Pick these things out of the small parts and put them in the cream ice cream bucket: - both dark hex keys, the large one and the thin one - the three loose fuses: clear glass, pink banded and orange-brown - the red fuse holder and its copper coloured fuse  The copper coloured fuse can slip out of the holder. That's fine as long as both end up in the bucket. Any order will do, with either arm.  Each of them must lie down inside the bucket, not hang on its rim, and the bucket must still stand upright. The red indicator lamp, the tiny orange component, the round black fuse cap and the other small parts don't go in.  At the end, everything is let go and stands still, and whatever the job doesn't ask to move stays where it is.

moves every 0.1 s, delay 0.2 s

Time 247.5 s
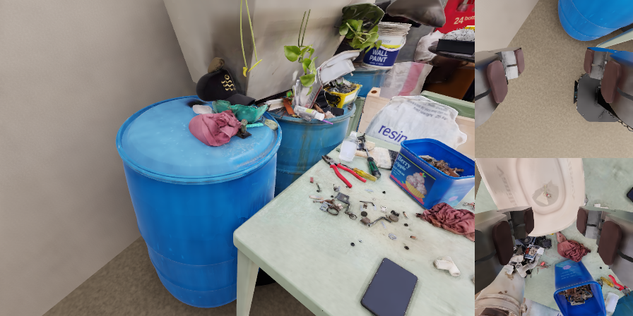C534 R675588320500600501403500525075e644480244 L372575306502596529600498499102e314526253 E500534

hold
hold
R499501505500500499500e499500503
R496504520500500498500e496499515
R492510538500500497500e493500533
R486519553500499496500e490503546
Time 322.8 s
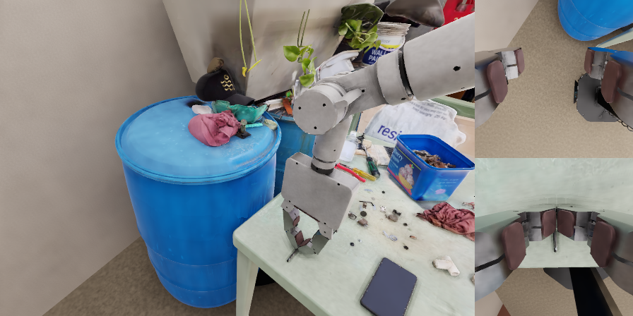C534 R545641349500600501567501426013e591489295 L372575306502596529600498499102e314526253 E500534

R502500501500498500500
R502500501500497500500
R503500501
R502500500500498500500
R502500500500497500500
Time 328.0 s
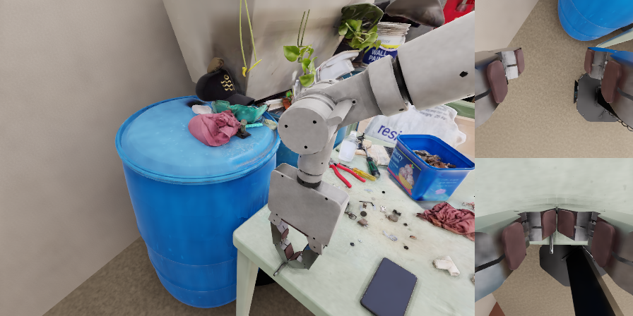C534 R536641339501600501570500429013e586487292 L372575306502596529600498499102e314526253 E500534

R498500498e505501503
R498501498
hold
hold
hold
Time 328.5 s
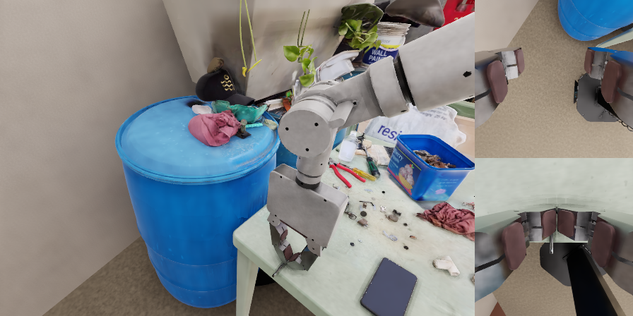C534 R535641338501600501569501428013e587487293 L372575306502596529600498499102e314526253 E500534

R500500500
hold
R500499500
R500498500
R500498500
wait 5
R500498500
R500496500
R500494500
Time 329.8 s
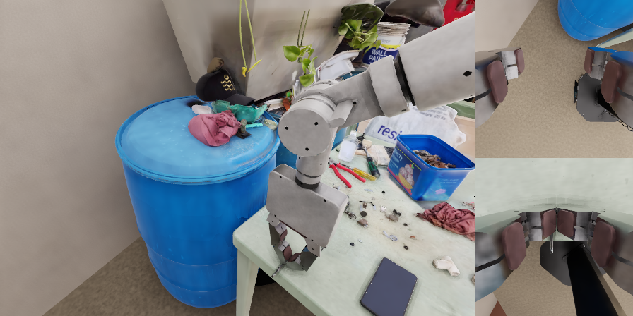C534 R534641338500600501569501428013e587487293 L372575306502596529600498499102e314526253 E500534

R500492500
R490486491501500501533
R479481482501499501533
R476479478500499500540
R475480478500499500529
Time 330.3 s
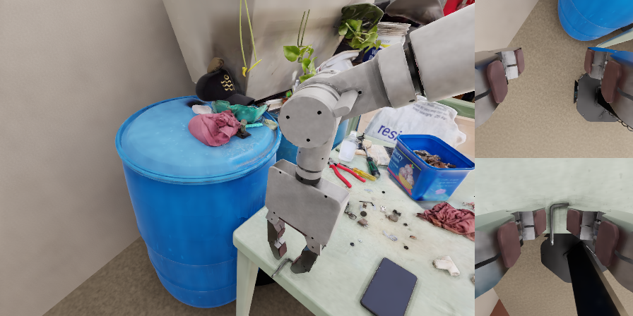C534 R532636335500600501569501428041e588485290 L372575306502596529600498499102e314526253 E500534

R485488488500500500510
R496496497e501500501
Re504501504
hold
hold
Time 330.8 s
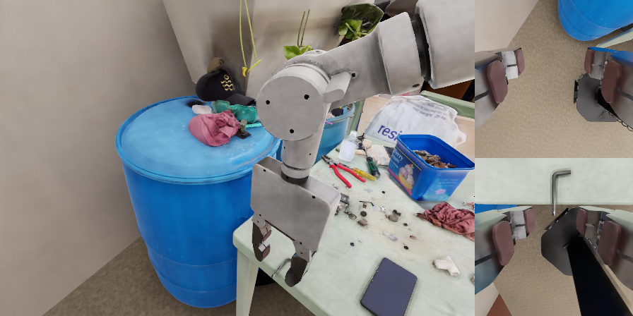C534 R524629328499600501570501428075e584483285 L372575306502596529600498499102e314526253 E500534

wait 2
B496503501
B492506501
B488508500
B484510500
B483511501
B483511500
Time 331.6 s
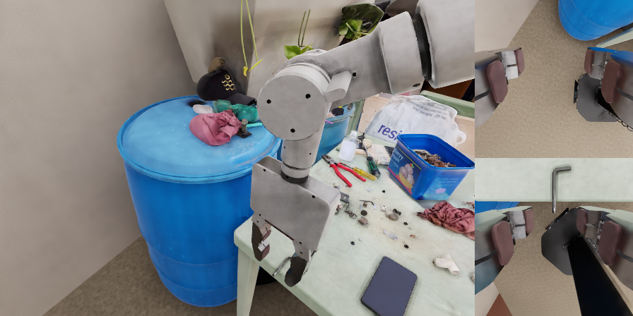C534 R523629328499600501570501428076e584483285 L372575306502596529600498499102e314526253 E500534

B483511500
B483511500
B483511500
B483511500
B484511500
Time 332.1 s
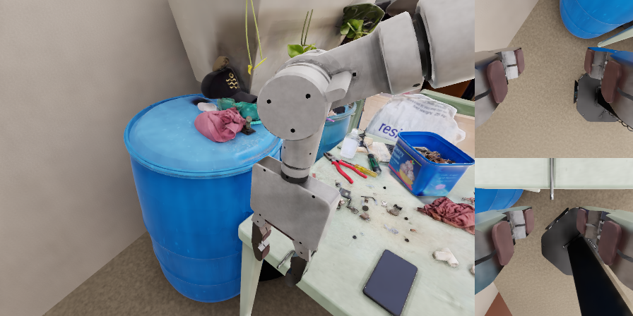C534 R524632326499600501570501429076e586485284 L373578302502596529600498500102e316529249 E500534

B484511500
B484511500
B483511500
B483511500
B483511500
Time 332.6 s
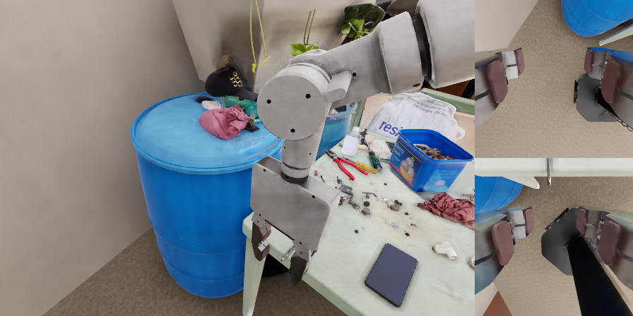C535 R525634329499600501570501429076e587487287 L374579305501596529600498500102e317530251 E500534

B483511500
B484511500
B484511500
B484511500
B483511500
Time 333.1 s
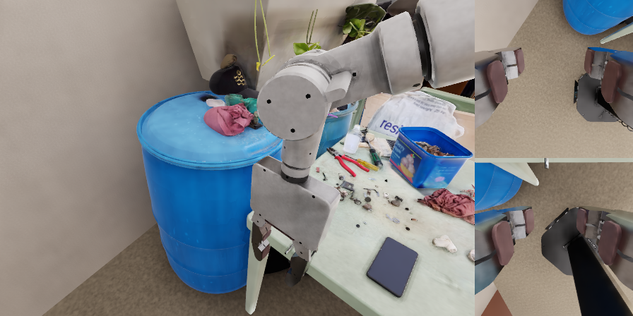C534 R522631326499600501570501429076e583485284 L371577302501596529600498500102e314528248 E500534

B483511500
B483511500
B483511500
B483511500
B483511500
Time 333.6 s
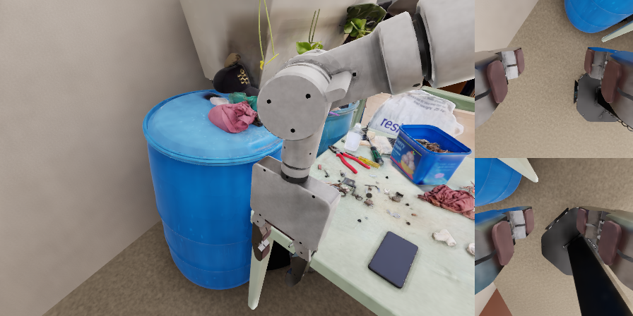C535 R525631325499600501570501429076e586485283 L374577301501596529600498500102e316528247 E500534

B484511500
B484511500
B484511500
B483511500
B483511500
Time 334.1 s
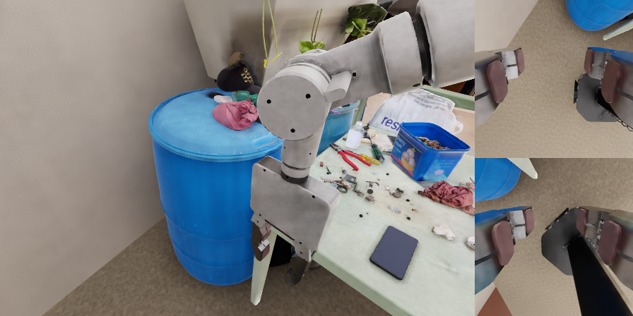C533 R523632327499600501571501429076e585486285 L372578302501596529600498501102e315529248 E500534

B483511500
B483511500
B483511500
B483511500
B484511500
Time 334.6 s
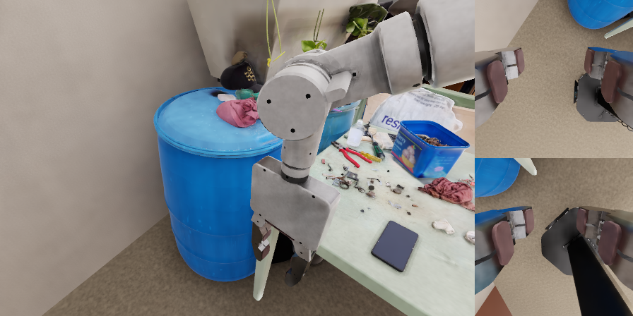C534 R519629328499600501570501429076e580483285 L367575304502596529600498500102e310526251 E500534

B484511500
B484511500
B488508500
B491505500
B495503500
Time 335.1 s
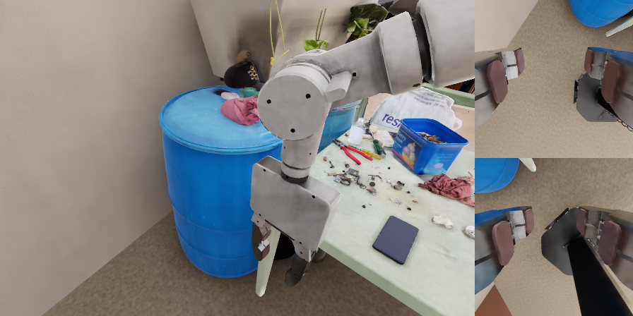C534 R524630328499600501570501429076e586483287 L373575304501596529600498500102e316526251 E500534

hold
hold
hold
R503501506502500499500
R506502510504500497500
R507502512504500496500
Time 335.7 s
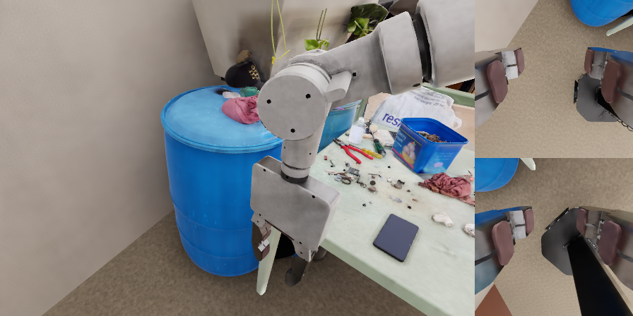C534 R523630327500600501570501428076e584484285 L372576305502596529600498499102e314527252 E500534

R507503512504500496500
R508503512504500496500
R508502512504499496500e496503503
R505502508503500497500e500504506
R504502506502500498500
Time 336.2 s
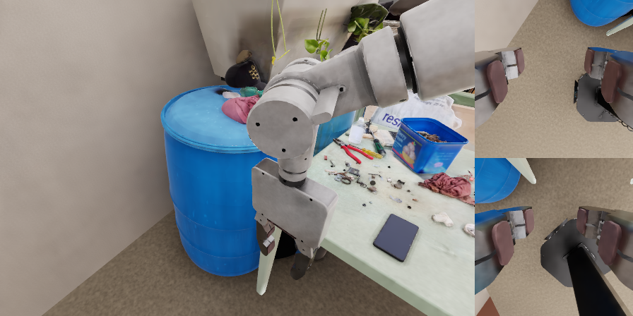C534 R528631334507599508570501429075e579484283 L372576305502596529600498499102e314527252 E500534

R506502510502500497500
R507503512503500497500
R507503512503500497500
R508502512503500497500
R507502512503500497500e498504506
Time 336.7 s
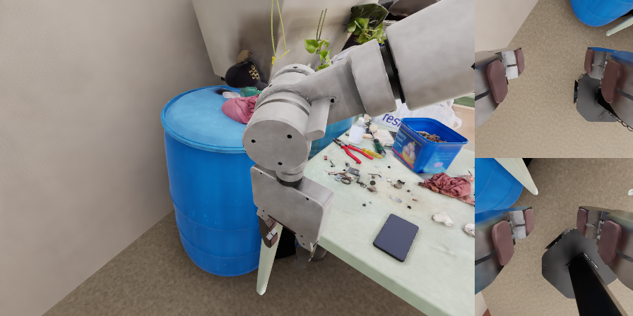C534 R531633338512598513570501428075e577485284 L372576305502596529600498499102e314527252 E500534

R508502512503500496500e499505507
R505503507502499497500
R505503508503499497500
R506502511504500497500
R507502512503500497500e499505507
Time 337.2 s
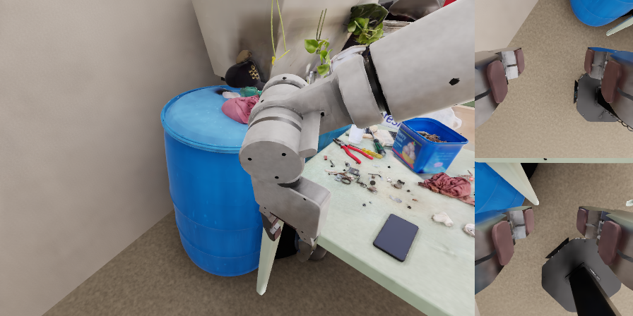C534 R534633344517597518570501429075e575487285 L372576305502596529600498499102e314527252 E500534

R508502512503500497500e501507510
R507504510503500497500
R507503511504500496500
R507502511503500496500
R504501506e504506511
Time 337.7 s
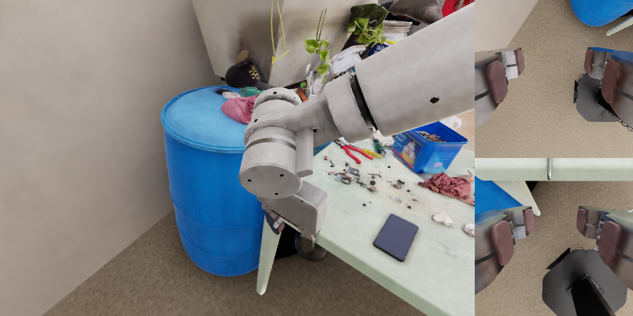C534 R538635351523594525570501429075e573489287 L372576305502596529600498499102e314527252 E500534

R503501506503500498500e504507512
R503503506503500497500
R505503507503499496500
R504502507503500497500
R505501507503500497500e499507508
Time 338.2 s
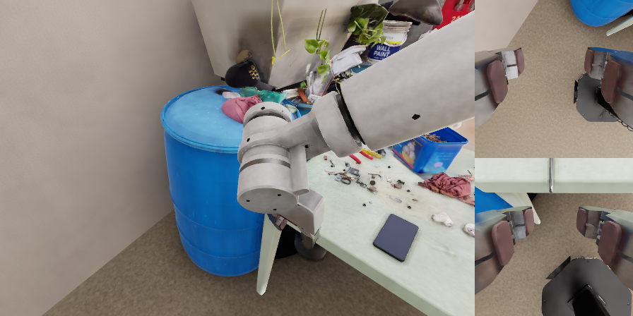C534 R541635355528591530570501429075e571491289 L372576305502596529600498499102e314527252 E500534

R504502505503500497500e501509512
R502503503502500498500
R502502504502499498500
R502501503
R502501502502500498500e503509512
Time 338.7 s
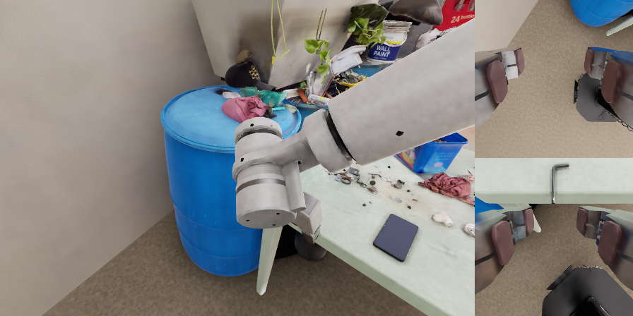C534 R543636358533588534570502429075e569494292 L372576305502596529600498499102e314527252 E500534

R502501503502500497500e501512514
R500502503502500497500
R501501502502500497500
R501501503502500498500e500508509
R502501503502500498500e504510513
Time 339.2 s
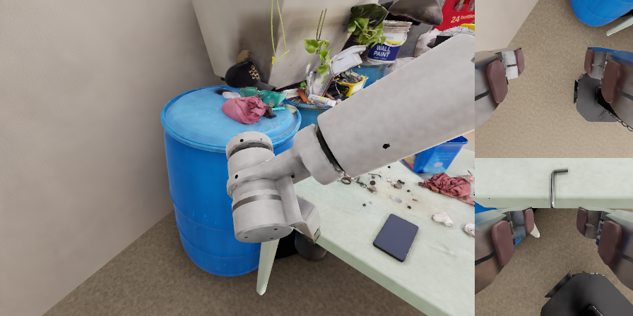C534 R544637359537585537570501429075e567498295 L372576305502596529600498499102e314527252 E500534

R501502501501500498500
R501502501502500499500
R500501501502500499500
R502500502501500498500e504511513
R501501502501499498500e506513516
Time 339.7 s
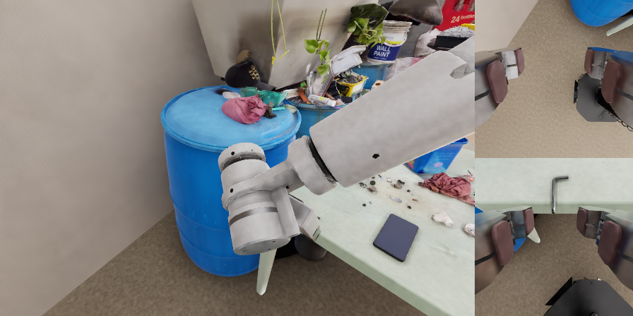C534 R546637361540582541570501428075e566501297 L372576305502596529600498499102e314527252 E500534

R500503500
R501501501503500497500
R501501502505500496500
R500501501505500495500e490517508
R501500501504500495500e493521513
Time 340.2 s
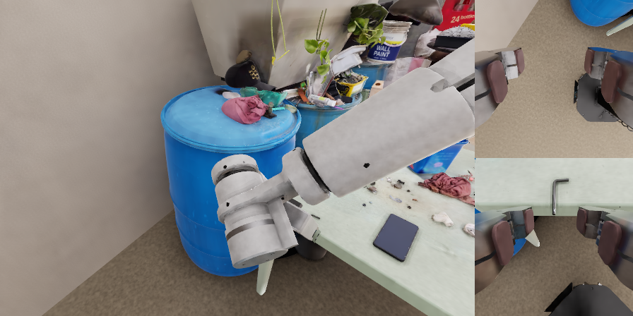C534 R546637362543579544570501429075e565505300 L372576305502596529600498499102e314527252 E500534

R499504499503499496500
R500502500503500497500
Re500509507
Re505507508
R499502499
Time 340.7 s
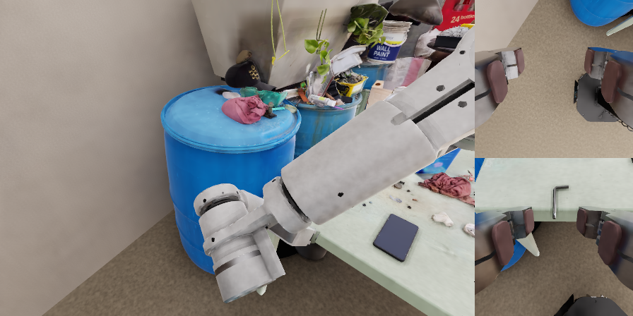C534 R546637363549572549570501429075e559511302 L372576305502596529600498499102e314527252 E500534

hold
hold
R500501501500500500485
R501501502500500500485
R501501502e509509511
R501501502e510511514
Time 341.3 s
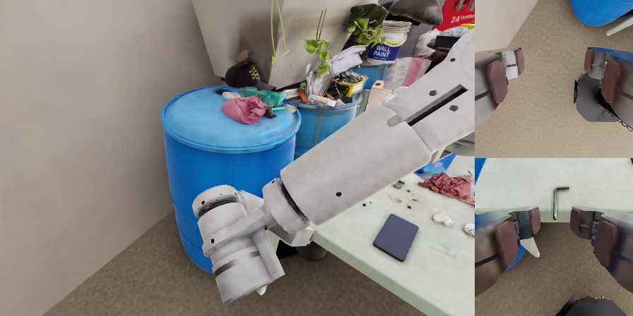C534 R546637363549572549570501429058e560513304 L372576305502596529600498499102e314527252 E500534

R501504500
R501502501
R501501502
R501502502e507508509
R500502502e508510511
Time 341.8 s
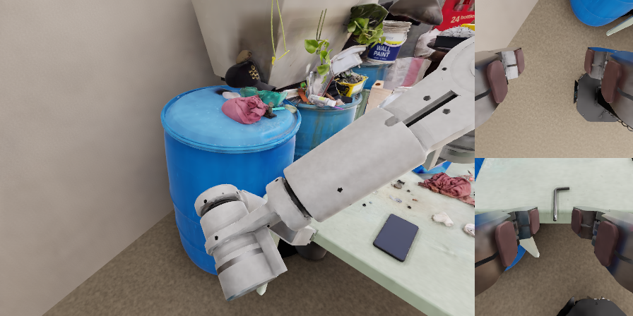C534 R547638364549572549570501429060e563516308 L372576305502596529600498499102e314527252 E500534

R500503501
R501502501
R501502501499500500487
R501502501499500500487
R502502502e506506506
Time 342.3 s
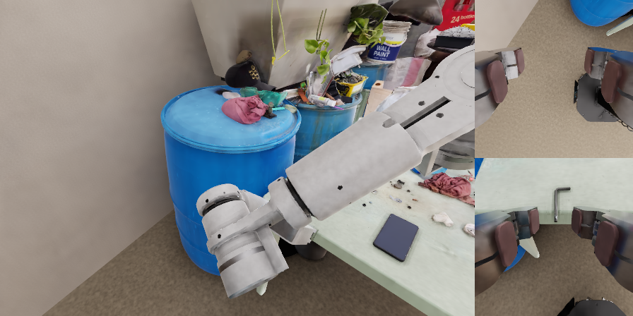C534 R548638365549572549570501429052e564519310 L372576305502596529600498499102e314527252 E500534

R501502502e506507507
R501503500
R501502500
R501502501
R501502502
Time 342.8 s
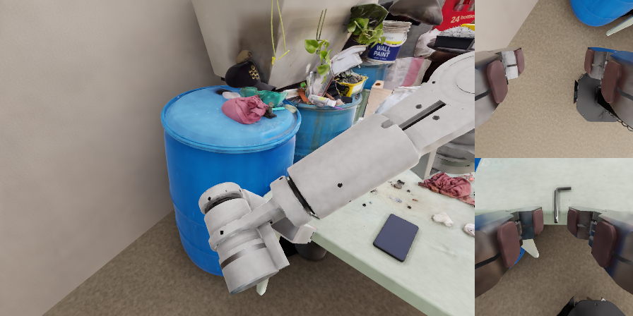C534 R548639366549572549570500429047e566521312 L372576305502596529600498499102e314527252 E500534

R501502501
R501502501500500500490e505505505
R501502501500500500489e505506506
R501502501
R501502501
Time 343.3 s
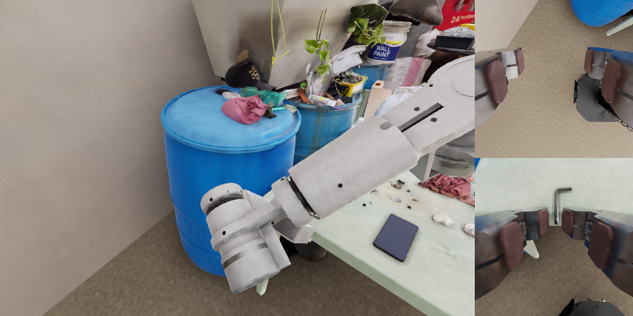C534 R549640366549572549570500429030e566522313 L372576305502596529600498499102e314527252 E500534

R502502501
R502502501
R501502501
R501502501
R501501501
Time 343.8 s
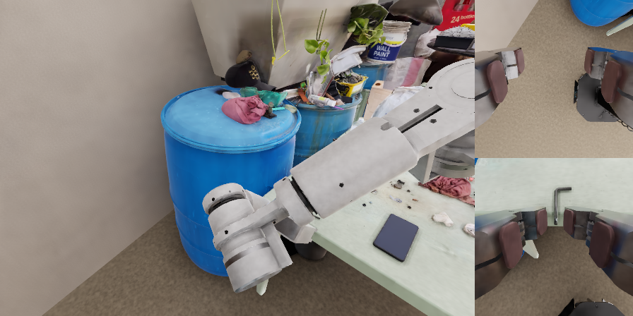C534 R549641367549572549570500429035e567523314 L372576305502596529600498499102e314527252 E500534

R501501501e504505504
R501502501e504506505
R501503501
R501503501
R501502501
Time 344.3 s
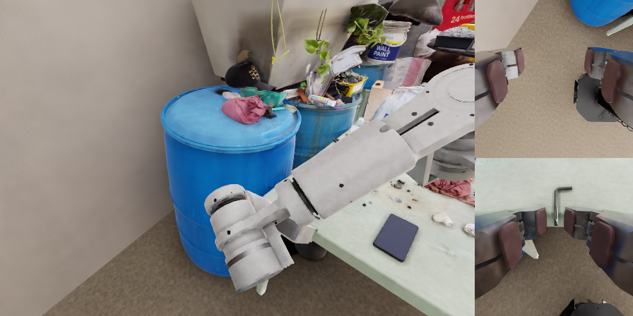C534 R550642367549572549570500429036e568525315 L372576305502596529600498499102e314527252 E500534

R501502501
R501502501
R502502501
R502502502
R501502502
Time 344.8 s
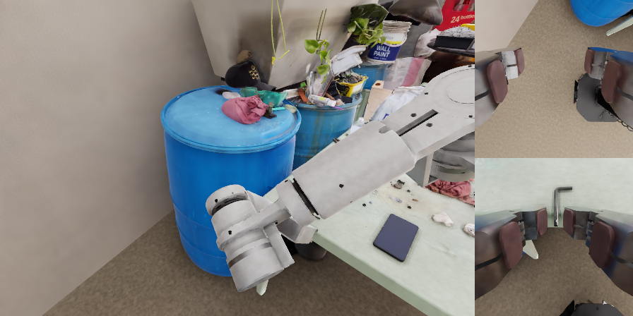C534 R550642368549572549570500429036e569525315 L372576305502596529600498499102e314527252 E500534

R501502501
hold
R501502501
R501502501e504505504
Re504505504
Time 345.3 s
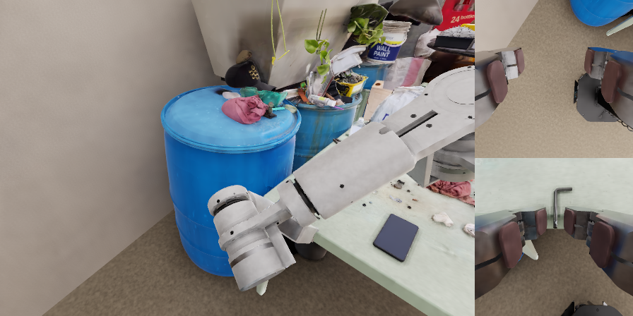C534 R551643368550572549570500429035e569526316 L372576305502596529600498499102e314527252 E500534

R501502500
hold
R501501501
hold
R501501501
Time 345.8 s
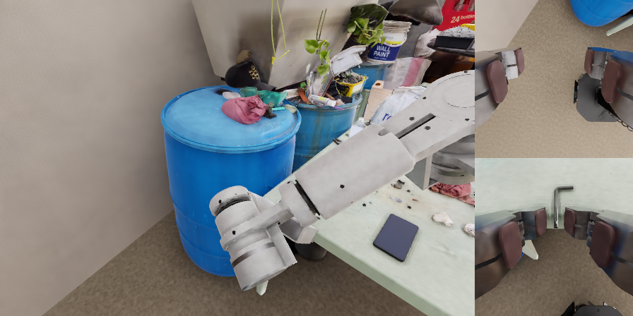C534 R551644369549572549570500429037e570527317 L372576305502596529600498499102e314527252 E500534

R501502501
R501502501
hold
R500500500
hold
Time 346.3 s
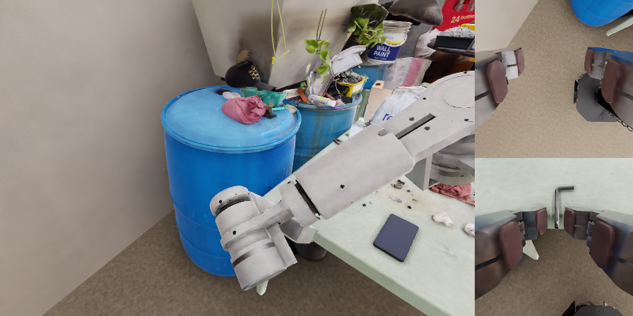C534 R551644369549572549570500429035e570527317 L372576305502596529600498500102e314527252 E500534

R500500500
R500499499
R499498499
hold
R500500500500500500492
R500501500500500500492
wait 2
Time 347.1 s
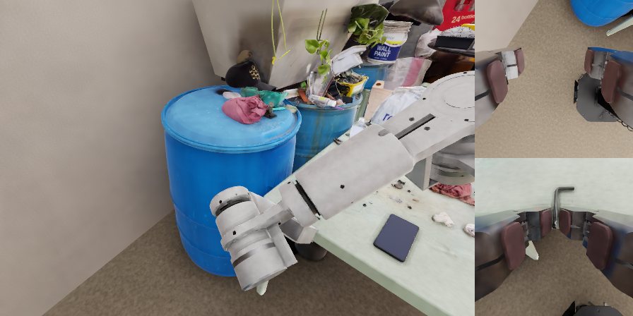C534 R551644369549572549570500429026e570527317 L372576305502596529600498499102e314527252 E500534

hold
hold
hold
hold
hold
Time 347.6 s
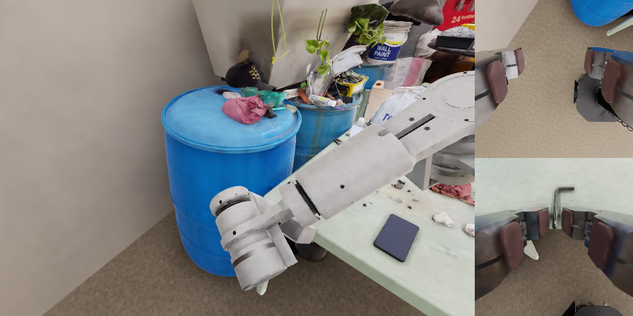C534 R551644369549572549570500429028e570527317 L372576305502596529600498499102e314527252 E500534

hold
hold
hold
hold
hold
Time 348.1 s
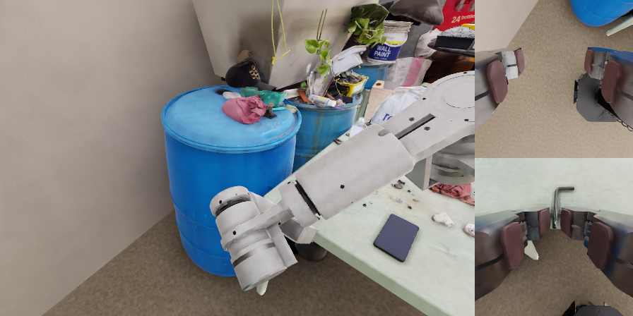C534 R551644369549572549570500429028e570527317 L372576305502596529600498499102e314527252 E500534

hold
hold
hold
hold
hold
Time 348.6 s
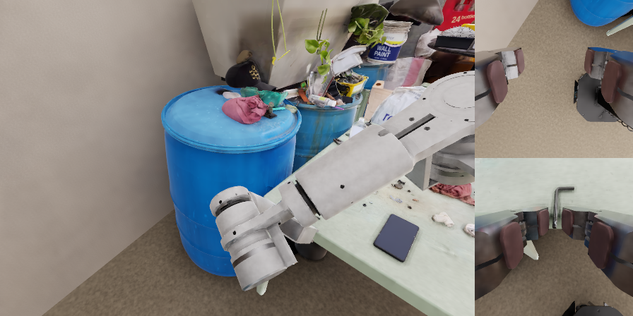C534 R551644369549572549570500429029e570527317 L372576305502596529600498499102e314527252 E500534

hold
hold
hold
hold
hold
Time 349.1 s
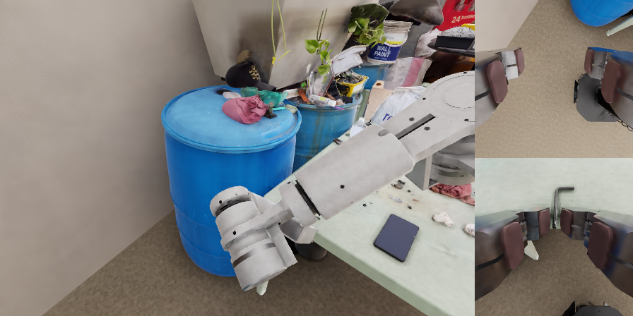C534 R551644369549572549570500429027e570527317 L372576305502596529600498499102e314527252 E500534

hold
hold
hold
hold
hold
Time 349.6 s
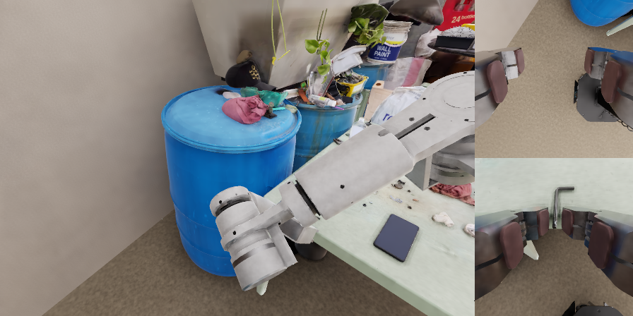C534 R551644369549572549570500429029e570527317 L372576305502596529600498499102e314527252 E500534

hold
hold
hold
hold
hold
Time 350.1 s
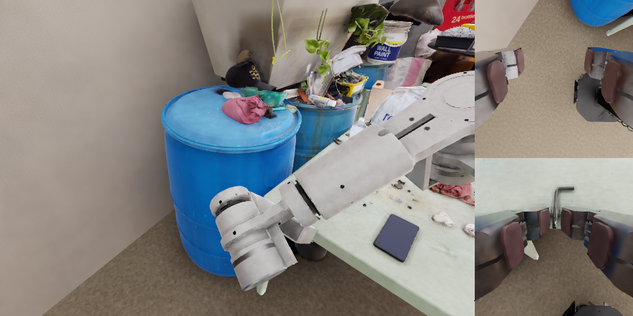C534 R551644369549572549570500429027e570527317 L372576305502596529600498499102e314527252 E500534

hold
hold
hold
hold
hold
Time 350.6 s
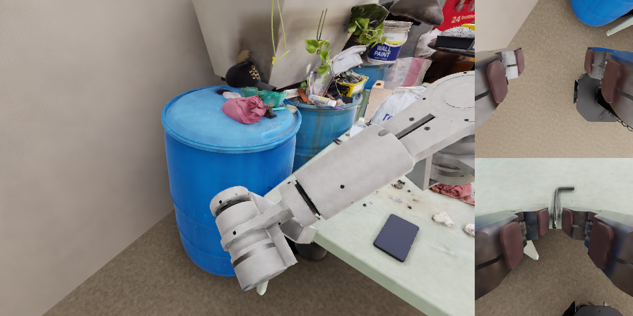C534 R551644369549572549570500429029e570527317 L372576305502596529600498499102e314527252 E500534

hold
hold
hold
hold
hold
